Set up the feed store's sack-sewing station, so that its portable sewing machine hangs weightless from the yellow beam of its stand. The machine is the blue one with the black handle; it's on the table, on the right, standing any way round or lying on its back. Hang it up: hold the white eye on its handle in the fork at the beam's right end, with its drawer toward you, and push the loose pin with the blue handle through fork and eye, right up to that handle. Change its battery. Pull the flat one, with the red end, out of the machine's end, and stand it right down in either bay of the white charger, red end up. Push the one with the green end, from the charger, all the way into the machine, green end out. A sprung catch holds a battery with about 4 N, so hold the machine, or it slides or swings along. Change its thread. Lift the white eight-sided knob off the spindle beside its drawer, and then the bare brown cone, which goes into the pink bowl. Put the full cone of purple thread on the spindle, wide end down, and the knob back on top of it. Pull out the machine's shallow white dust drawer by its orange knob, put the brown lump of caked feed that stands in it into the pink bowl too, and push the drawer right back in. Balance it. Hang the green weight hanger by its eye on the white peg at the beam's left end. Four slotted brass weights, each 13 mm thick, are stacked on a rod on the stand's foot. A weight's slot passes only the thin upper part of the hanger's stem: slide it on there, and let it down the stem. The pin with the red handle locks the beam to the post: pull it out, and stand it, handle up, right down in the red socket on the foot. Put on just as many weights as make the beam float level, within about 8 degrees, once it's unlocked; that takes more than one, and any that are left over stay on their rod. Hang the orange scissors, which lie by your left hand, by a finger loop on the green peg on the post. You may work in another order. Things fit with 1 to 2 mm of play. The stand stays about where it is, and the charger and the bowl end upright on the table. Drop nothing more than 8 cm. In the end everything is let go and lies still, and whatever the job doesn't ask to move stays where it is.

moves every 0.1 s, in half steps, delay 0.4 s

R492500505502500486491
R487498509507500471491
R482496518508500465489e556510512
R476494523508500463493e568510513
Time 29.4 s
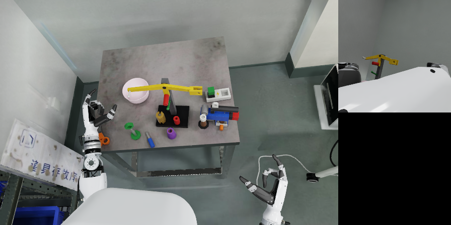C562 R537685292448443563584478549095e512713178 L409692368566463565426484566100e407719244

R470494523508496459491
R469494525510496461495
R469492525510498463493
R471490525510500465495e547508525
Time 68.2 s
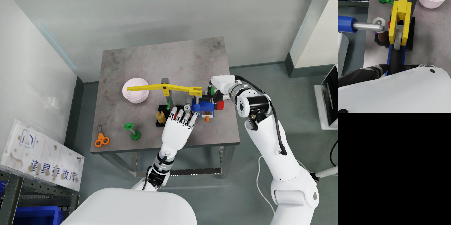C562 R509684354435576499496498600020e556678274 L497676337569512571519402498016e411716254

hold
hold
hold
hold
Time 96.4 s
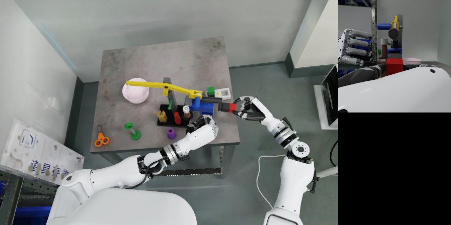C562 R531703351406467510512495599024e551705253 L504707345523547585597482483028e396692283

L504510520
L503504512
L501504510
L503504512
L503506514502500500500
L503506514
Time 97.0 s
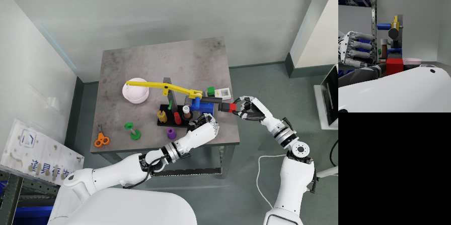C562 R531703351406467510512495599024e551705253 L505709347523547585597482483028e398692284

L501506510
L501502506500502500469
L500500502500502500469
L498500502500500500483
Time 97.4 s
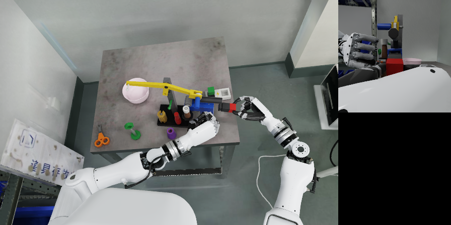C562 R531703351406467510512495599024e551705253 L506710349524547585597482483028e399692284

L498502502500498500483
L498502502500498500483
hold
hold
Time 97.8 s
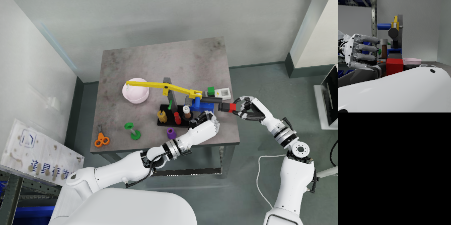C562 R531703351406467510512495599024e551705253 L506710350525546585597482482020e399692284

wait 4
R512500503499498486490 L502492496
R525502505499498474490 L503484494
R526496513500498466490 L503478492
R516496518500498462490 L502478496
R507492523500498462490 L500482498
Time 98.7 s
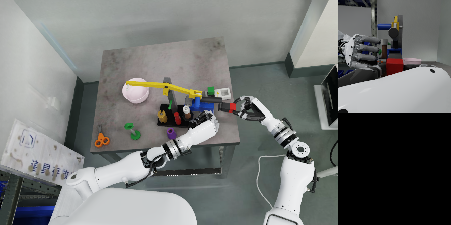C562 R531704351405471509511496599024e552704254 L506710350523546585597482483020e399692284

R505490526502498462490 L500486500
R499488526502496464490 L497484488496498498490
R499486528502498464490 L493480477494496497490
R497488526500498466490 L483482454492494497490
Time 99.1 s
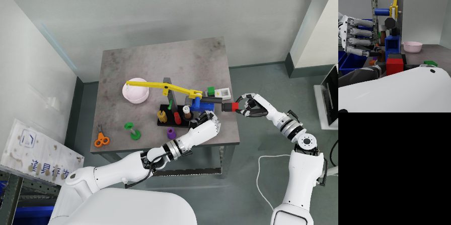C562 R534704354400496507507495600024e557699257 L507707348524546585597482483020e399692285

R496488523501498470490 L470492441488492497490
R496488519501498476490 L470496441488492497490
R494490519502498478490 L462502446488492497490
R494494519501498476490 L456506444485490496490
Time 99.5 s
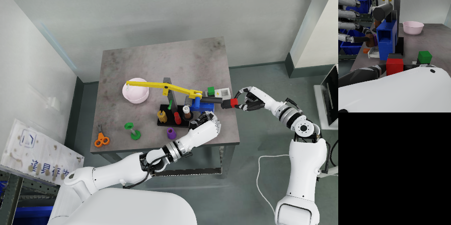C562 R533703359403522505504494600024e559693261 L505704344522549584597480486020e397692284

R492490519501498476490 L450510445483488496490
R495490513501498486490 L468506465490494499490
R493492513500498484490 L459506478488492497490
R492500517499498476490 L440506480481486496490
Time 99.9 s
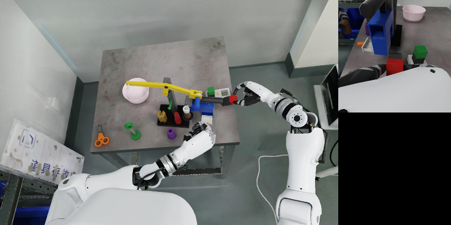C562 R532703363408539503501494600024e559689264 L498704332517556581597477495020e391695280

R490492519502498478490 L440508480481486496490
R490488519502498478490 L440506500481486496490
R490492519501496474490 L434506519479484496490
R488490519501496476490 L436502525483484496490
